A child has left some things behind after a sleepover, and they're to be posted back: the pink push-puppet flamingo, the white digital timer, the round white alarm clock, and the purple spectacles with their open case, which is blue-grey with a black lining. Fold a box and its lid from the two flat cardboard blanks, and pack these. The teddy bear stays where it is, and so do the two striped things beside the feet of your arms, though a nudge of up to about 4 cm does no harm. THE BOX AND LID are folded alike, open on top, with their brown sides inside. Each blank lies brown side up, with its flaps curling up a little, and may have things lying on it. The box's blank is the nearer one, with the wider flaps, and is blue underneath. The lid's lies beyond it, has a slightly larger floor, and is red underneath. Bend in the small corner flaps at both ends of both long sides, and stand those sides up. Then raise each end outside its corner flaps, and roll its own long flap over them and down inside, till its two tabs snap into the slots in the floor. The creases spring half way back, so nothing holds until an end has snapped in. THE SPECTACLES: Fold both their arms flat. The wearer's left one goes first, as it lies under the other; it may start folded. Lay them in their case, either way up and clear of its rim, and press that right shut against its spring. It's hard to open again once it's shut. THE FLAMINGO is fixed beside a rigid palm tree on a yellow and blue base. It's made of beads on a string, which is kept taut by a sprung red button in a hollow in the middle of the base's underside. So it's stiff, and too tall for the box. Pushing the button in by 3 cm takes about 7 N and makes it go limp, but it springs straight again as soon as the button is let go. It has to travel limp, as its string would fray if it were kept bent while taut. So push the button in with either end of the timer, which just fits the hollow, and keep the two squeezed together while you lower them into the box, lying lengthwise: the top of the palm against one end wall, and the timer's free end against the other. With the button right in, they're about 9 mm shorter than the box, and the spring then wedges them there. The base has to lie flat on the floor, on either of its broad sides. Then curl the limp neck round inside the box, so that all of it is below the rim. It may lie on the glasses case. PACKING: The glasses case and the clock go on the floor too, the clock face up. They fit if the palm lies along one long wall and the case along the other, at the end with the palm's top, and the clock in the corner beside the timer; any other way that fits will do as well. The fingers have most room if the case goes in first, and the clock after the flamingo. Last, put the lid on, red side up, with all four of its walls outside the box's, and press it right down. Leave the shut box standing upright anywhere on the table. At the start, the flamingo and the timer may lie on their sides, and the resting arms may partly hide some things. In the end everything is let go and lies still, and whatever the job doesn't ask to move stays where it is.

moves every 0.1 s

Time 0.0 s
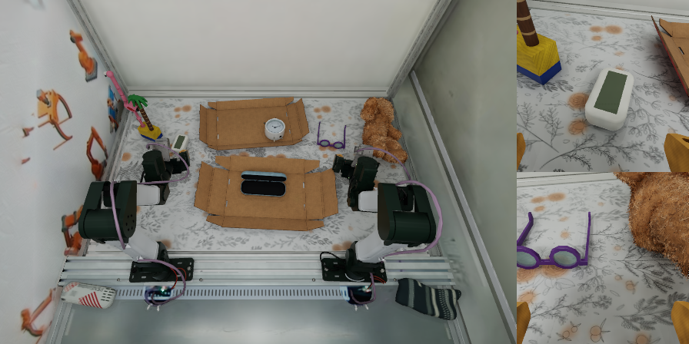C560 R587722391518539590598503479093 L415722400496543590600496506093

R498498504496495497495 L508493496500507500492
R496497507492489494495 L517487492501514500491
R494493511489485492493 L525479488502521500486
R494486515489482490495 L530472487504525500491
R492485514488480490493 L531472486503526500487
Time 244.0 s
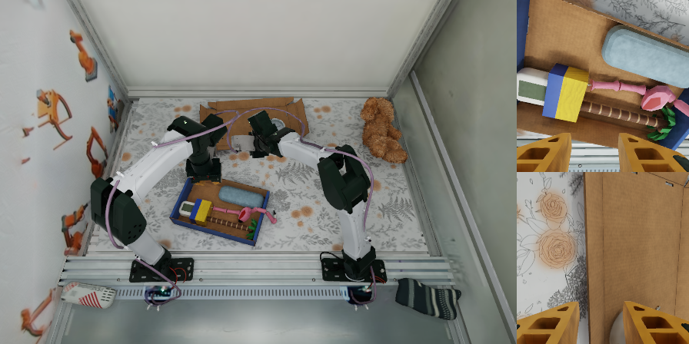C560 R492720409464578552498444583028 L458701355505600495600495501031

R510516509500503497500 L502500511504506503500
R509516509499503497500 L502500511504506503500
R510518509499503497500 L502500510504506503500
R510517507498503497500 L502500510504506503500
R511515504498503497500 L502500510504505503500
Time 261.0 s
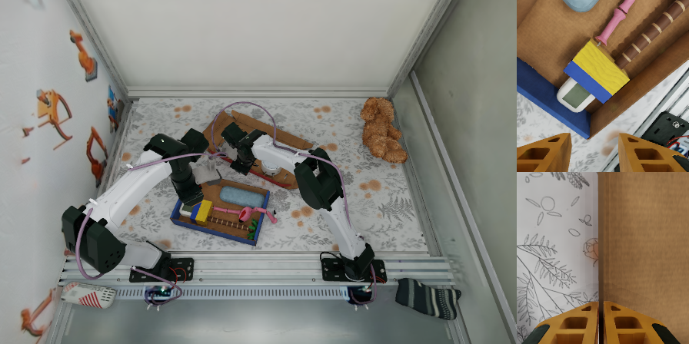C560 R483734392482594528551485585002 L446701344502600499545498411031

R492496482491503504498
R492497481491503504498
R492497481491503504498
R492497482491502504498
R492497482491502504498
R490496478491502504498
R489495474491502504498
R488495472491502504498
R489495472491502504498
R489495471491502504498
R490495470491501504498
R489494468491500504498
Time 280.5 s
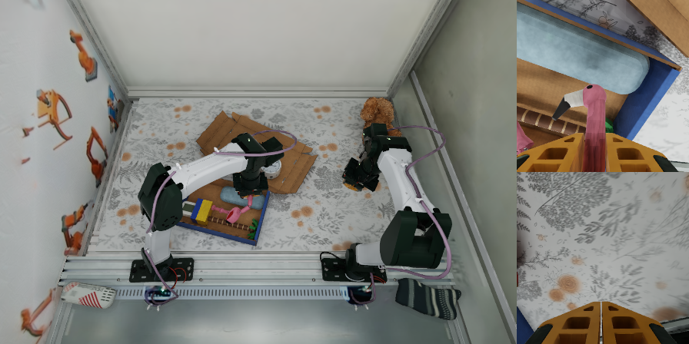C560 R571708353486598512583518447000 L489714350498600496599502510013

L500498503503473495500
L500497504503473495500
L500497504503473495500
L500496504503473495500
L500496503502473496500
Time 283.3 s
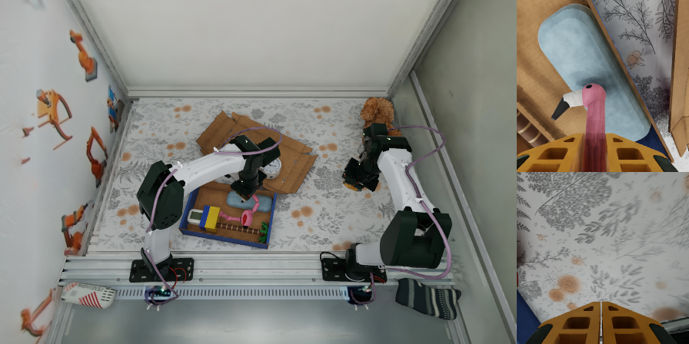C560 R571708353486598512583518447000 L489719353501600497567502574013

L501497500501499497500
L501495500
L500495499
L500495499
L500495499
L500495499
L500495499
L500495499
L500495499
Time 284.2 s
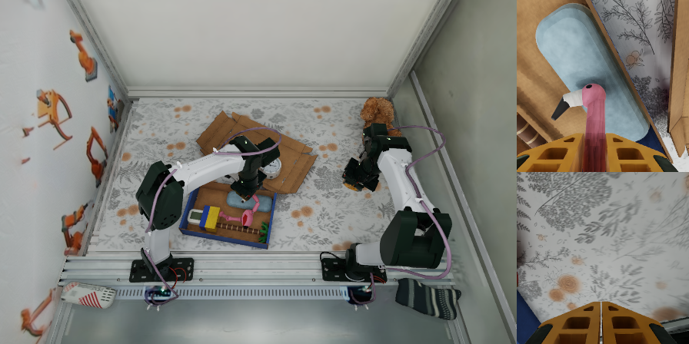C560 R571708353486598512583518447000 L489719353502600498567501574013

L500496499
L501497500
hold
hold
L506505498500494499500
L512510497500489499500
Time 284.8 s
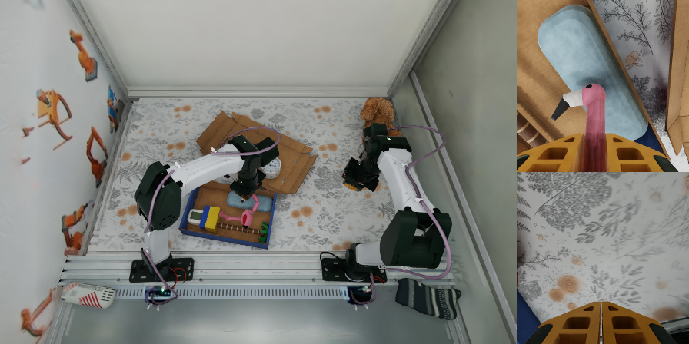C560 R571708353486598512583518447000 L489718353502600498565500576013

L517516495500486500500
L519519495500487500500
L519521494499490500500
L515525495498493501500
L511527496498495502500
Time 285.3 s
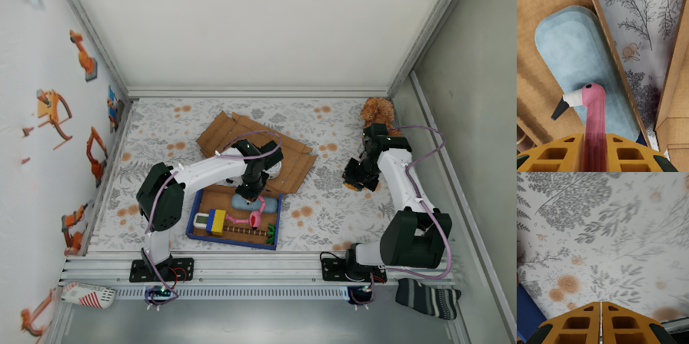C560 R571708353486598512583518447000 L493720352505600501553496584013

L509528496498497503500
L508530495497499504500
L508532495497500504500
L508535495497501504500
L508537496496501504500
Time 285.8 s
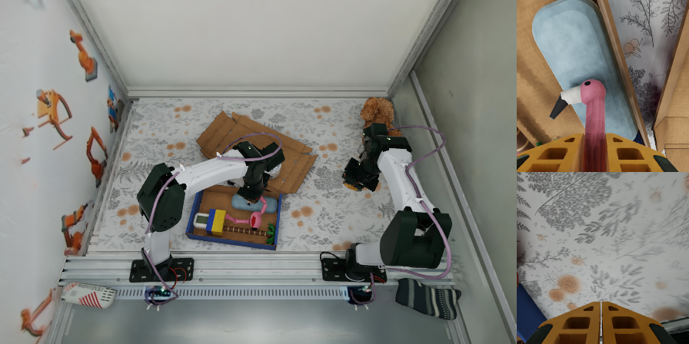C560 R571708353486598512583518447000 L494721352507600501551495586013

L506536496496501504500
L504535497496501505500
L503534498497502506500
L501533498497502506500
L500532499497502506500
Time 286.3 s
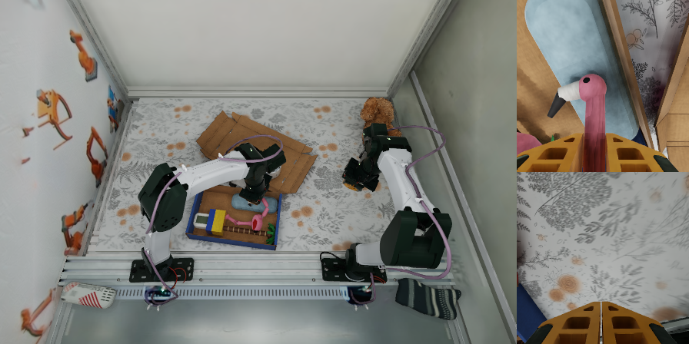C560 R571708353486598512583518447000 L496722351509600500550495586013

L499531499497502507500
L498530499498502507500
L498530499498502507500
L498530500498502507500
L497530500498502507500
L497530500498502507500
L500523499498503508500
L503516498498503508500
L505509498498504508514
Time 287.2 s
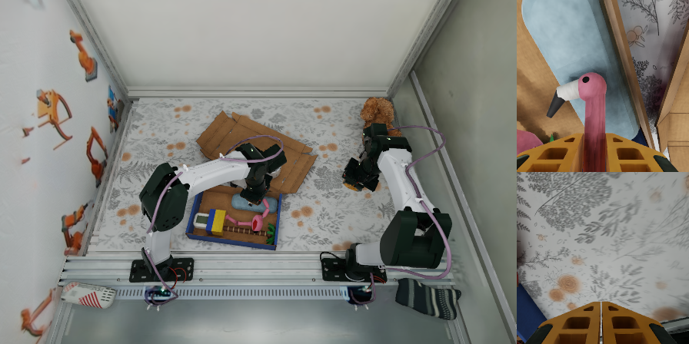C560 R571708353486598512583518447000 L497722351509600499550496586016

L508502498499505507500
L507505496499505506500
L503510495499504507494
L499516495498503508493
L499519496498503508500
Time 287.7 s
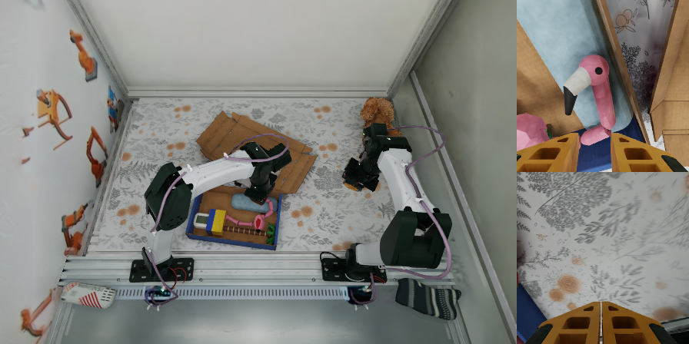C560 R571708353486598512583518447000 L500721351509600500552495585020

L500520496498503507500
L500519496499503507500
L500518497499503506500
L500517497499502506500
L500517498499502506500
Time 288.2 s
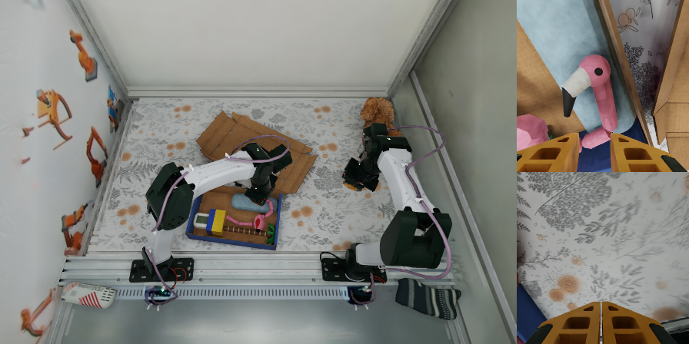C560 R571708353486598512583518447000 L500722351509600499552496585020

L499517498499502506500
L499517498499502506500
L499517498499502506500
L500517498499502506500
L500517498499502506500
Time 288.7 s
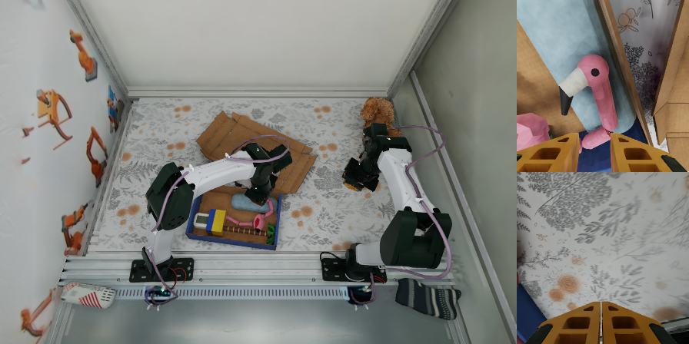C560 R571708353486598512583518447000 L500722351509600499552496585020

L500517498499502506500
L500517498499502506500
L499517498499502506500
L499513498500502505500
L499506500501502503500
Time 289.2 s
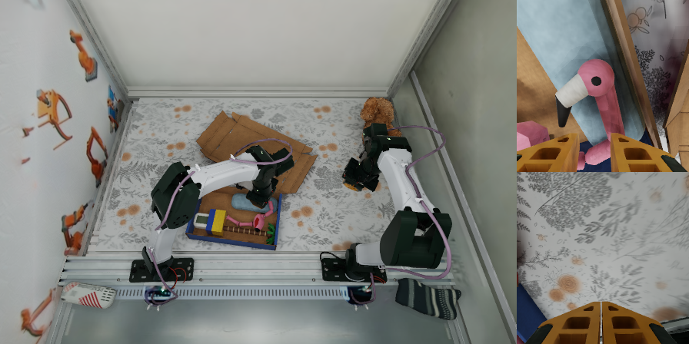C560 R571708353486598512583518447000 L500726350505600497553500585020

L499502501
L499502501
hold
hold
hold
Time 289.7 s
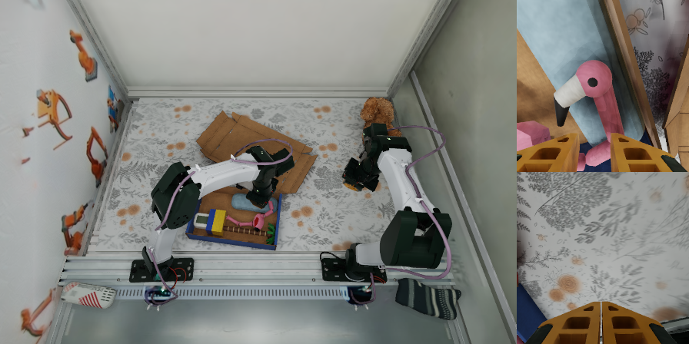C560 R571708353486598512583518447000 L500726350504600498553499585020

hold
hold
hold
hold
hold
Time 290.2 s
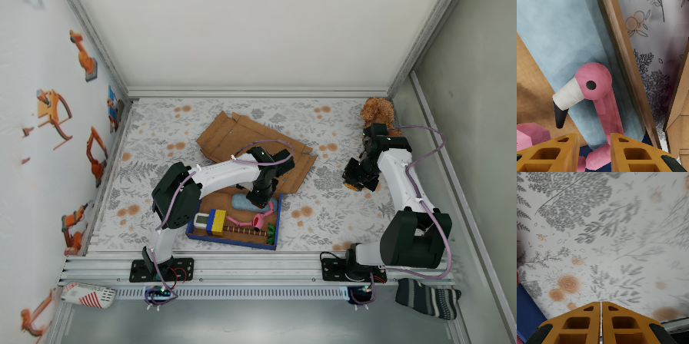C560 R571708353486598512583518447000 L500727350503600499553499585020

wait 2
L499479500
L498459500
L483460501499498500500
L464473499498497502500
L450485496497495503500
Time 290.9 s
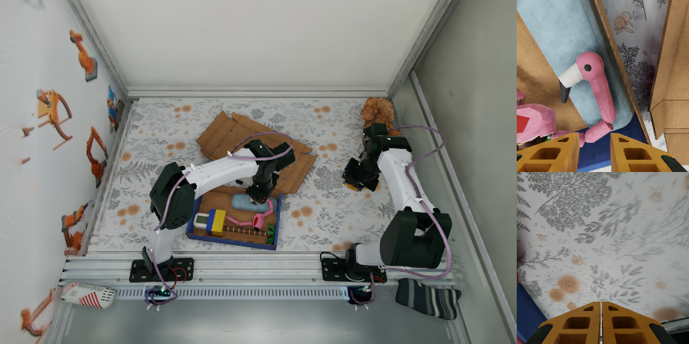C560 R571708353486598512583518447000 L498720351504600499553499585020

L444484498498494502505
L445481501500494500505
L451482500501495499500
L454489500501494499500
L459495500500493499500
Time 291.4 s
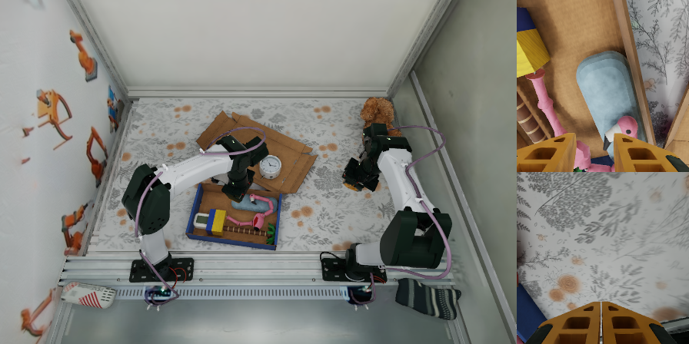C560 R571708353486598512583518447000 L480717352501600497546502589024

L464498502501493499500
L477496503502495498500
L482495504503495497506
L484494504503495496506
L482495503503495497500
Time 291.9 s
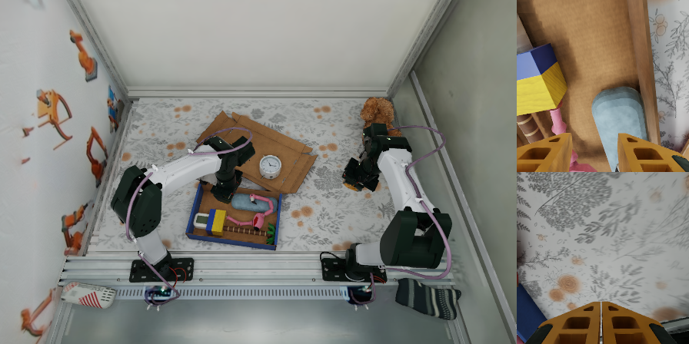C560 R571708353486598512583518447000 L471719352500600496541504591030

L483494503503495497500
L486493502503496497500
L487493503503496497500
L487493503503496497500
L487494502503496497500
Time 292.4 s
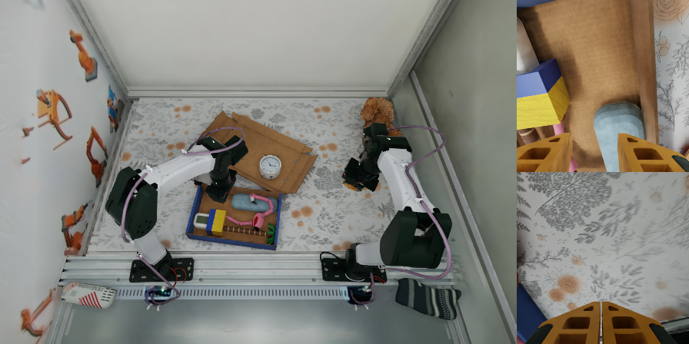C560 R571708353486598512583518447000 L467720353501600496537504593030

L488494501503497497500
L491493501503497497500
L494492502503498497500
L495492502503498497500
L495492501503498497500
L495492501503498497500
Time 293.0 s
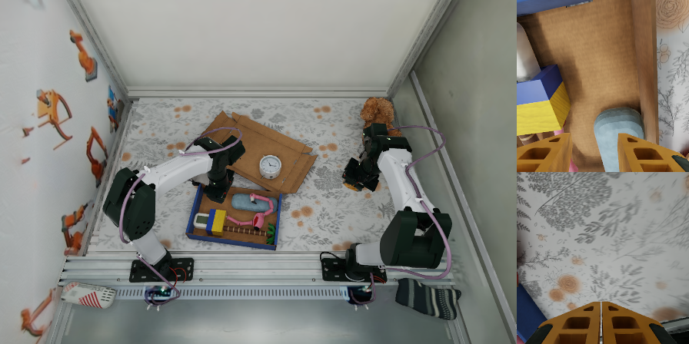C560 R571708353486598512583518447000 L466721353501600496536503593030

L495492501503498497500
L495491500503498497500
L494491500502498497500
L494492500502498498500
L494492500502498498500
L495492500502498498500
L495492500502498498500
L495492500502498498500
L495492500502498498500
L495492500502498498500
L495493500502498498500
L496495499
L498499499
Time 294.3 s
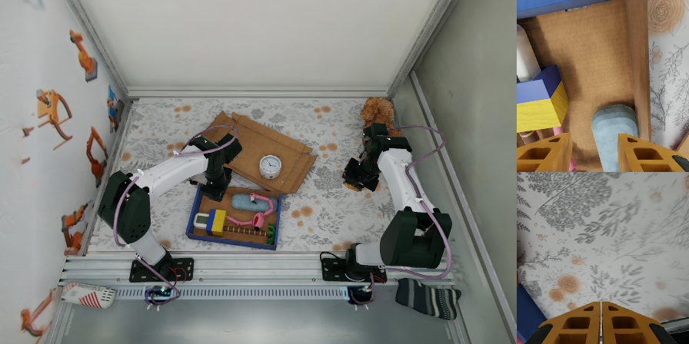C560 R571708353486598512583518447000 L465718354503600499535500594030

L499501498
L498501498
L498501498
L499501499
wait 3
L497512498
L496522498
L496526498
L500522502
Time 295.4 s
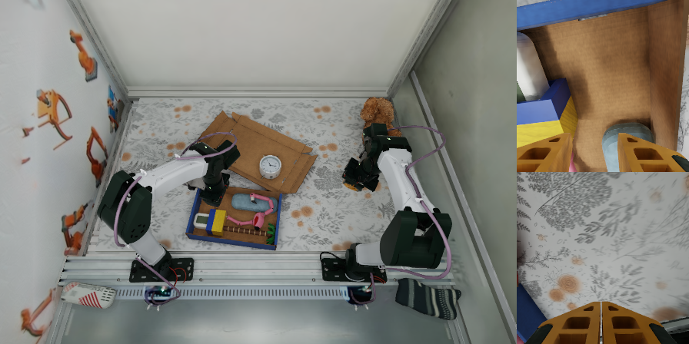C560 R571708353486598512583518447000 L462725351501600496534503594030

L503513506503500497500
L504512507503500498500
L504511506
L503512504
L502510503
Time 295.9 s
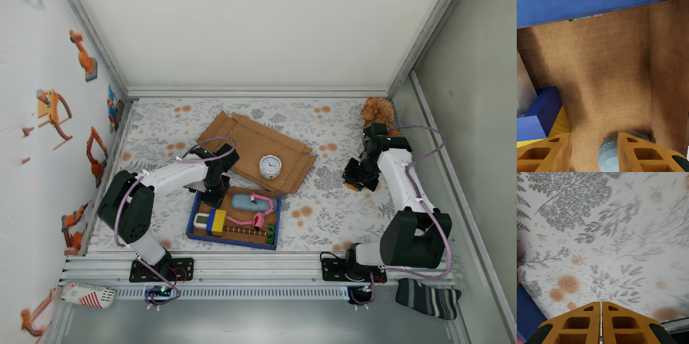C560 R571708353486598512583518447000 L463729352503600499534500594030

L502510503
L502512503
L501514502
L501515502
L501513502
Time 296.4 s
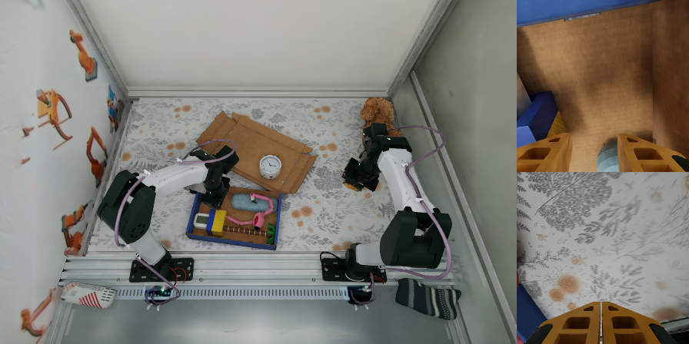C560 R571708353486598512583518447000 L463731352504600500534499594030

L501510503499501500509
L501509502499501501509
L500509501
L500509500
L500509500
L500509500
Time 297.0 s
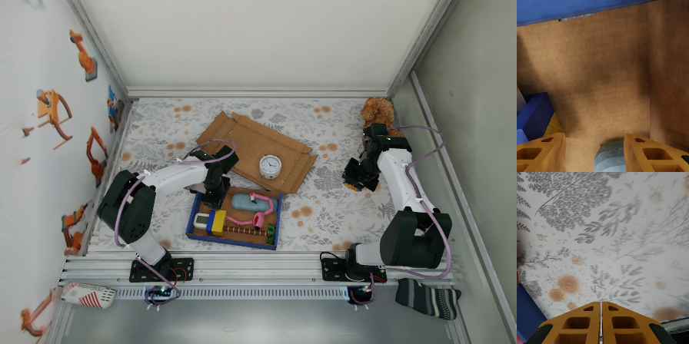C560 R571708353486598512583518447000 L463731353505600500534498594038

L500509500498501501507
L500508500498501501507
L501506501499500501505
L501506502
L501506502
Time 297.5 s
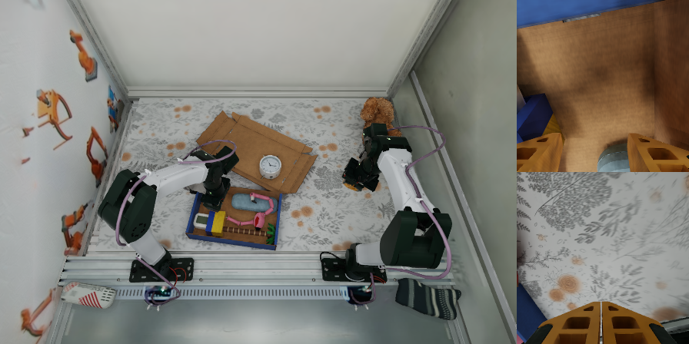C560 R571708353486598512583518447000 L463732352504600499535499594043

L501506502
L501506502499500500508
L501506502499500500508
L502506503500500500505
L502507503
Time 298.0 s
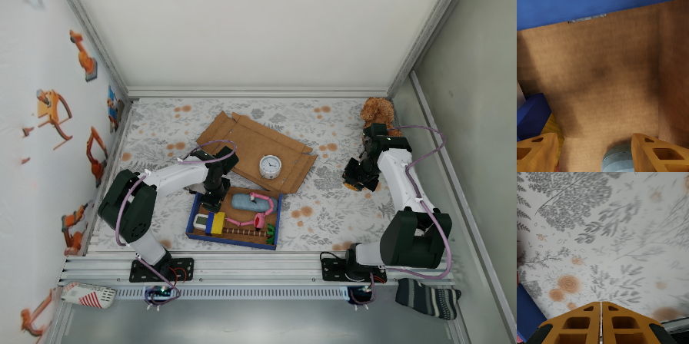C560 R571708353486598512583518447000 L462731352503600498535501594049

L502507504
L502507503
L502507503
L502507504
L502507504
L502507504
L502507504
L502507504
L502507504
L502507504
L502507503
L502507504
L503498501500500499491
L504489498499500497491
L503472498499506498495
L502456497499512498500
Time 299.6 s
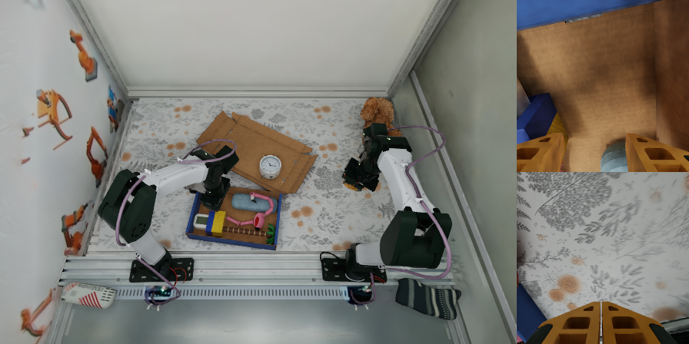C560 R571708353486598512583518447000 L463730352503600498538500593041

L502442498500517498500
L500436495500520498500
L502453494499523499500
L505471495499525500500
L509486497499526501506
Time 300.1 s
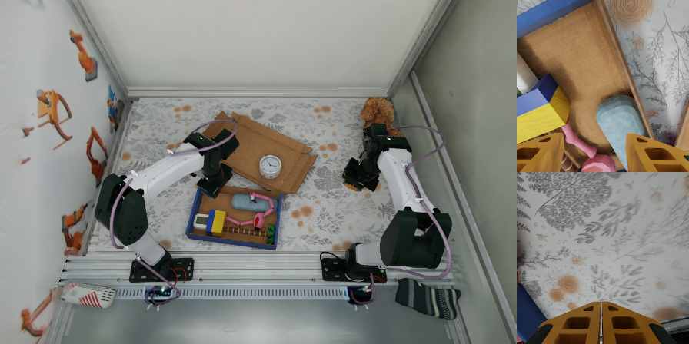C560 R571708353486598512583518447000 L464714355505600501558496581042

L513491501499526500506
L517494505500527500506
L518496506501528500500
L519495506501528500505
L519494508502528500500
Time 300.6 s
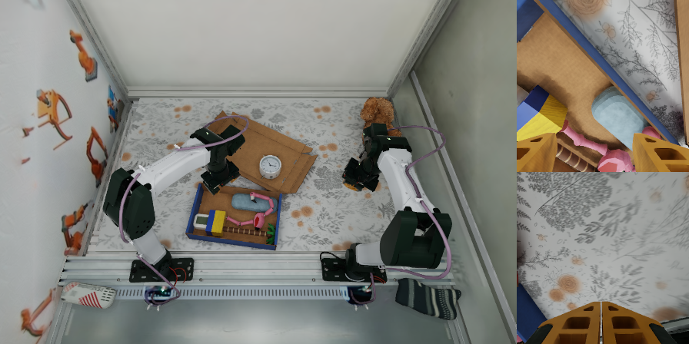C560 R571708353486598512583518447000 L469713359505600501580495560051

L520494509502528500505
L519495508502528500500
L519495508502528500505
L519495508502528500500
L519495509503528500505
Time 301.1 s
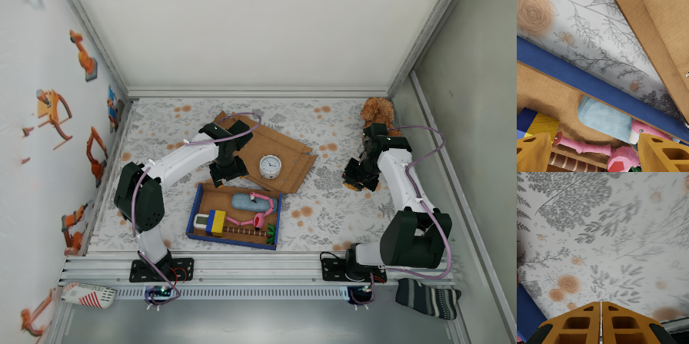C560 R571708353486598512583518447000 L475713364506600502595493532058

L520495509503528500500
L520495508503528500505
L520495509503528500500
L515496505502521500500
L514496504501519500500
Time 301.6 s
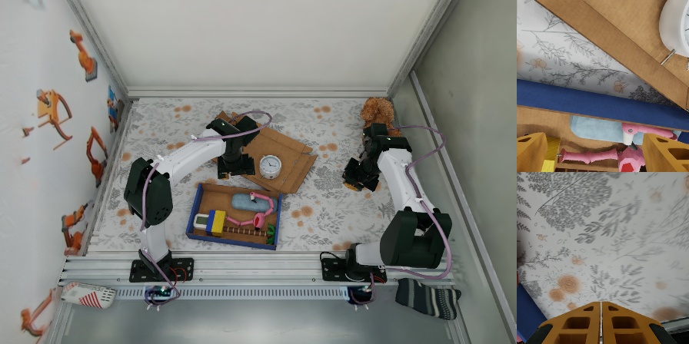C560 R571708353486598512583518447000 L480713368508600504600492503064

L514496504501518500500
L516496505501518500500
L513496502501514500500
L512497500501513500507
L512496501501513500507
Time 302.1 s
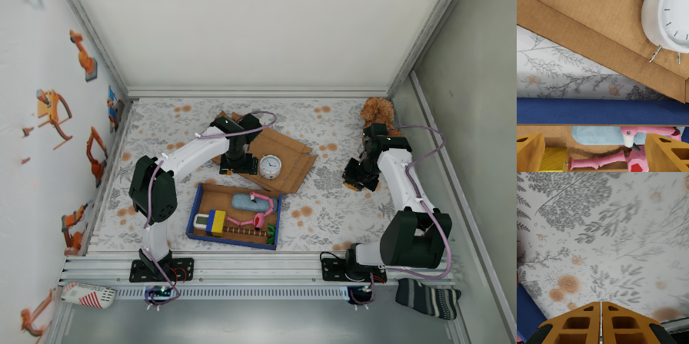C560 R571708353486598512583518447000 L482713370508600504599493487068

L514496503501514500500
L515496504501514499500
L512497501500511500500
L510497498500508500500
L509497497500505499500
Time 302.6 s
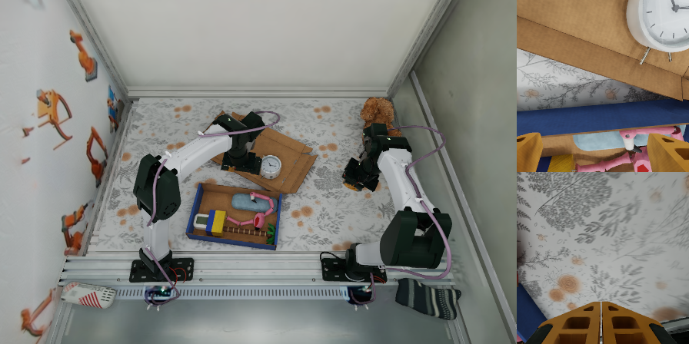C560 R571708353486598512583518447000 L484712372508600505597493476070

L509497497500504499500
L508497497
L508497497
L508497497
L508497497
L508497497
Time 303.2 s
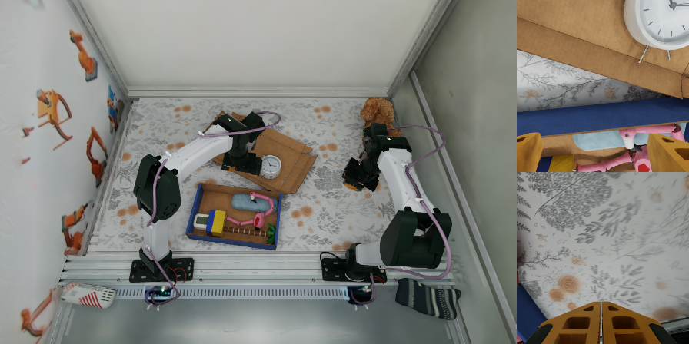C560 R571708353486598512583518447000 L485712371508600505596493474070

L507497498
L505498499
L503499500
hold
hold
L506502503500507499500
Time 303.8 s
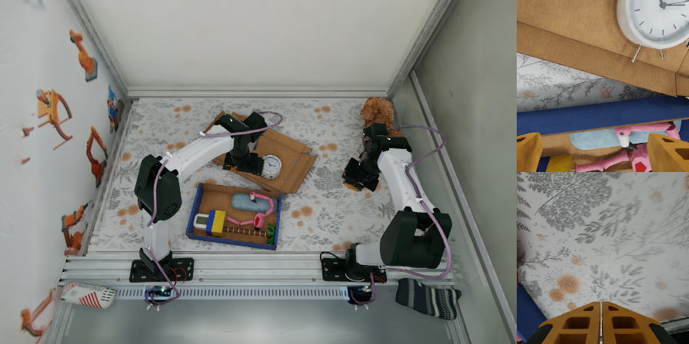C560 R571708353486598512583518447000 L486712371509599505596493473070

L510503507501514498500
L514504510502520498500
L515504511503523497500
L516504512504525496506
L517503512504526495506
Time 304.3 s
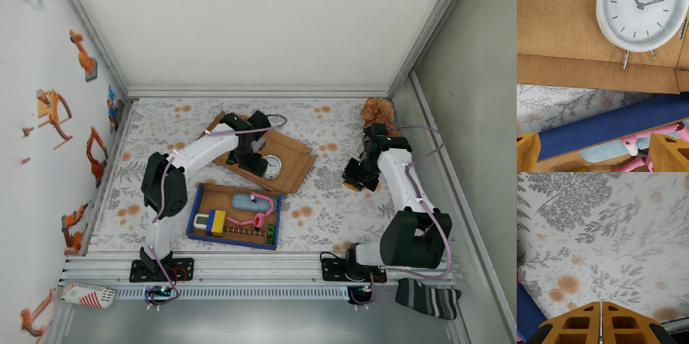C560 R571708353486598512583518447000 L488713374509600505588495453073

L519503513504526495506
L521503515504526494500
L521503515504526493500
L520503515504527493500
L520503515505526493505
